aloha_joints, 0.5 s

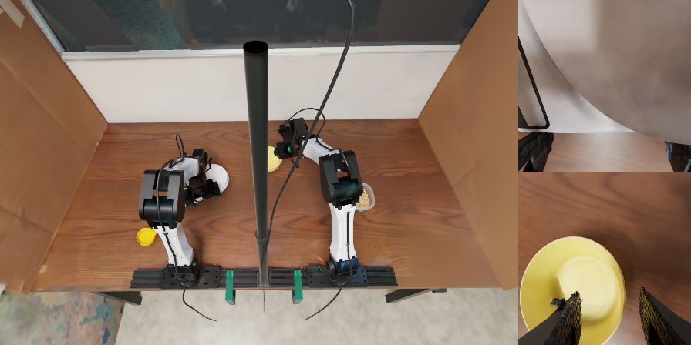R joints 13 122 88 -22 -16 0, 508 -82 74, 46 38 -80, 32 -91 -25, 44. L joints -3 104 62 -50 1 -21, 299 235 23, -3 -1 -100, 30 -95 0, 90. Camera -193 4 959, 56 1 -83, 0 -100 -1
[-0.057, 1.815, 1.080, -0.865, 0.021, -0.364, 0.97, 0.235, 2.122, 1.534, -0.380, -0.275, 0.000, 0.47]

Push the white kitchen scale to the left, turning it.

[-0.054, 1.814, 1.073, -0.866, 0.017, -0.335, 0.98, 0.235, 2.122, 1.534, -0.380, -0.275, 0.000, 0.47]
